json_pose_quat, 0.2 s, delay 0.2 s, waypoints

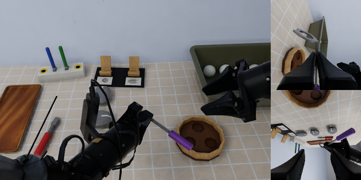R 314 -119 182, 19 72 -67, -97 26 0, 49. L 311 11 134, 78 -56 -27, 16 -25 96, 4. Camera 10 27 525, 70 1 -71, -1 -100 -2
{"right": {"position": [0.314, -0.119, 0.182], "rotation": [0.323, -0.556, 0.725, 0.247], "gripper": 0.049}, "left": {"position": [0.311, 0.011, 0.134], "rotation": [0.519, 0.728, 0.326, 0.306], "gripper": 0.004}}

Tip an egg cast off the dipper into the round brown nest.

{"right": {"position": [0.321, -0.107, 0.191], "rotation": [0.297, -0.442, 0.786, 0.315], "gripper": 0.050}, "left": {"position": [0.352, 0.012, 0.121], "rotation": [0.563, 0.565, 0.563, 0.219], "gripper": 0.000}}
